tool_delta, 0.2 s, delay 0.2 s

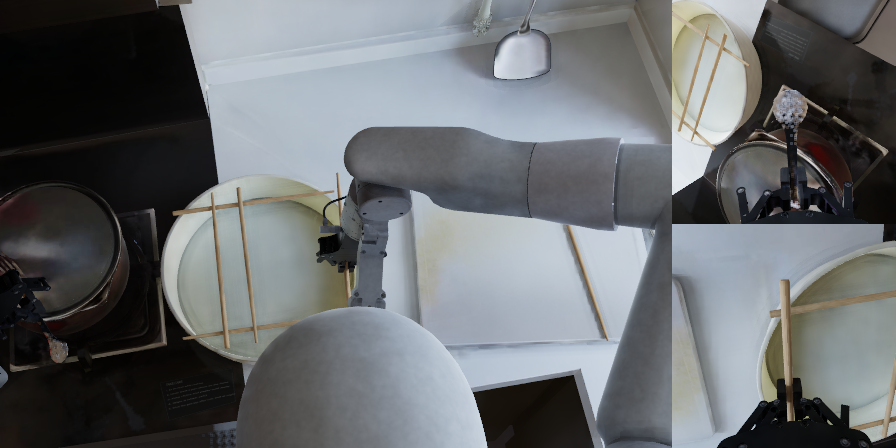R 14 1065 428, -14 99 -2, -99 -14 -8, 5. L -378 987 334, 45 88 15, -67 45 -59, 7. Camera 1196, 0 91 42, 100 0 0

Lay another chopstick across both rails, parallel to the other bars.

R496561516497501494495 L500500500500500500493
